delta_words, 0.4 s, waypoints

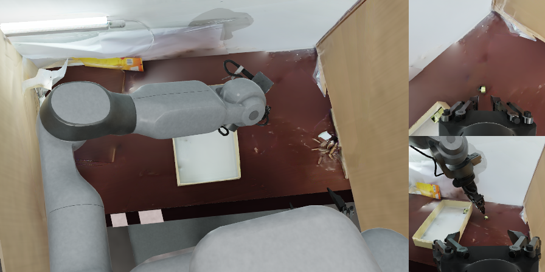R 228 1118 57, -32 51 80, 93 2 36, 89. L 135 1283 309, 22 94 26, 76 0 -64, 24. Camera 1340, 0 99 17, 100 0 0

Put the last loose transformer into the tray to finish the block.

R right 0 L right 11 down 41 away 18 ccw 3 open 1
